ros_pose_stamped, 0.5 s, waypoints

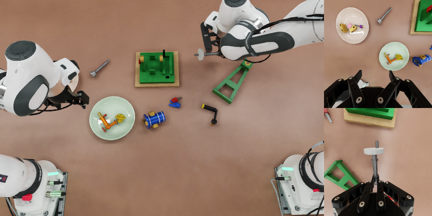R 525 -248 76, 6 -8 -99, 99 13 5, 12. L 238 353 195, -6 0 -100, 2 -100 0, 88. Camera -66 13 1039, 33 1 -94, -2 -100 -2
right_pose: {position: {x: 0.5254, y: -0.2479, z: 0.0761}, orientation: {x: 0.661, y: 0.749, z: -0.008, w: 0.050}}
right_gripper: {position: 0.0123}
left_pose: {position: {x: 0.2376, y: 0.3528, z: 0.1952}, orientation: {x: -1.000, y: -0.008, z: 0.029, w: 0.000}}
left_gripper: {position: 0.0881}

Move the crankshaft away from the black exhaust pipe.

right_pose: {position: {x: 0.5384, y: -0.2388, z: 0.0159}, orientation: {x: 0.671, y: 0.740, z: -0.016, w: 0.043}}
right_gripper: {position: 0.0000}
left_pose: {position: {x: 0.2376, y: 0.3526, z: 0.1952}, orientation: {x: -1.000, y: -0.008, z: 0.029, w: 0.000}}
